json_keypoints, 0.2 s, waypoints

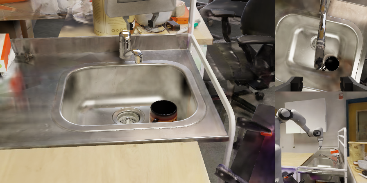R 530 -65 377, -1 0 -100, -70 -71 0, 51. Camera 95 757 751, 40 -74 -54, -88 -48 0
{"arm": {"points": [530.8, -65.7, 497.2, 555.1, -40.1, 377.1, 505.1, -90.6, 377.3]}}

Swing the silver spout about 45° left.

{"arm": {"points": [541.6, -68.9, 495.3, 568.1, -44.6, 375.2, 514.8, -93.8, 375.4]}}
